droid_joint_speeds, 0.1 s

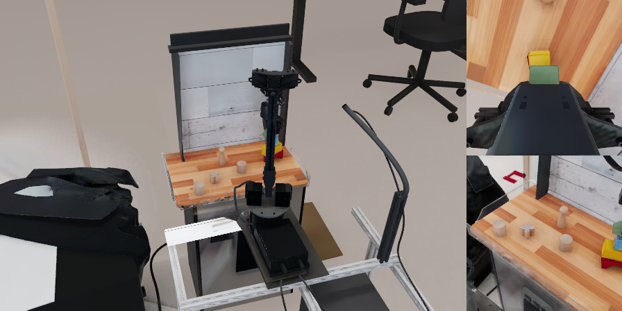R joints -20 16 11 2 65 -132, 313 -126 114, -1 2 -100, 94 34 0, 29. Camera -748 310 839, 78 -23 -59, -28 -96 0

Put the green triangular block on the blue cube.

[0.00, 0.02, -0.04, 0.00, 0.04, 0.00, 0.67]
